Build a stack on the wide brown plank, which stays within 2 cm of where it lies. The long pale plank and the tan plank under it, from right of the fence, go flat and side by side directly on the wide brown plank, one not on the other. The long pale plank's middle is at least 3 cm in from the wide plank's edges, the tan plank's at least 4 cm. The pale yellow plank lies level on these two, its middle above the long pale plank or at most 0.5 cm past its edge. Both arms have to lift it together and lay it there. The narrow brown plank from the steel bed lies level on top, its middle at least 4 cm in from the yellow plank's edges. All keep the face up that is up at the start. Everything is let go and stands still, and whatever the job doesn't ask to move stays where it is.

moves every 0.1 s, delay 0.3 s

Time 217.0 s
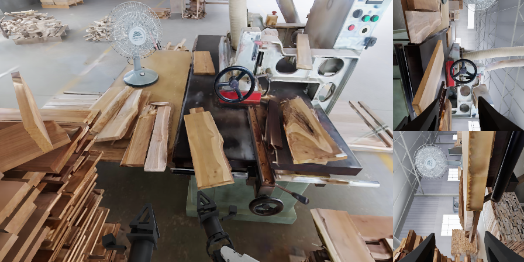C543 R505670345467498594499600502051e597655214 L467643320502501600501400501041e449648158 E484542

B488493481
B487493481
B487493481
B487493481
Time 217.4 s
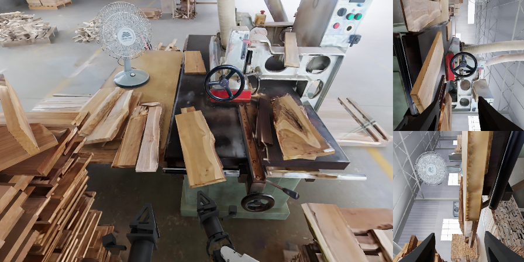C542 R505670348467498594499600502051e596654217 L466643323502501600501400501041e448648161 E484542

B488493482
B488493482
B491494487
B494496492
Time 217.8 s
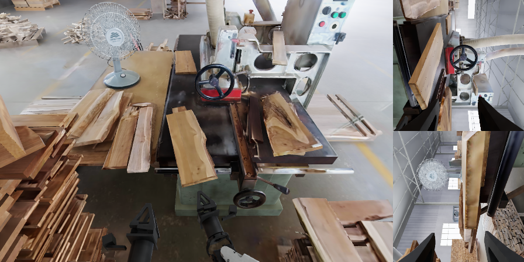C542 R510670346467498595499600502051e600655215 L471643321503501600501400501041e453648159 E484542

hold
hold
hold
hold
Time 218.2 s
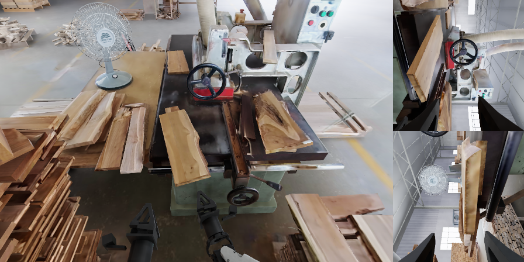C542 R505665348466498594499600502051e596650218 L466639323502501600501400501041e450643160 E484542

R506500505500497499500 L509506510500497500512
R510501509500495499500 L517514520500494500512
R515501512500495499500 L522517525500493499508
R515500514500495500500 L522514526501493498500
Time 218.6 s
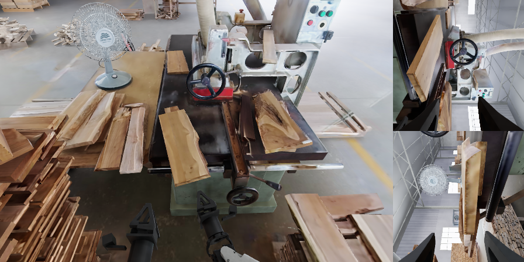C542 R505666348464498593499600501051e599650219 L467640324498501600502400501047e454645163 E484542

R512500512500494500500 L520514525501492499500
R511500511500495499500 L519516525500493499500
R513502512500495499500 L521516525500493499500
R513502513500495500500 L521516526500493500500
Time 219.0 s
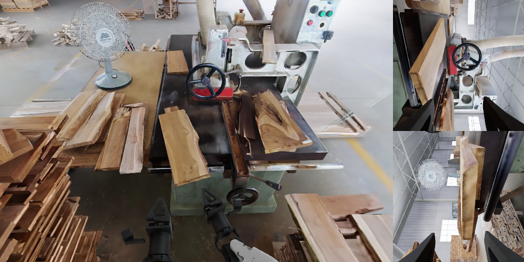C542 R509666352458499591499600501051e603649222 L474647332490501599501400501051e463648170 E484542

R509500509500497500500e505498505 L514509517500496500500e511503520
R504499505e500499501 L507501508e491501512
R503500503500498500500 L504503509501497500500
Re503498503 L500505508500497501500e492501512
